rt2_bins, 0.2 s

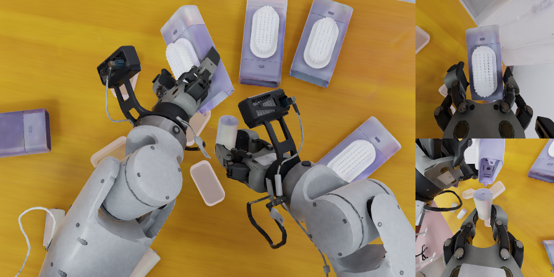R 413 19 137, 35 72 -60, 56 -68 -49, 27. L 522 95 157, 87 -9 -48, 35 -58 74, 82. Camera 215 5 996, 23 5 -97, 22 -98 0

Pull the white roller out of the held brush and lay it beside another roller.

0 128 128 128 127 129 129 255 145 130 122 163 142 110 164
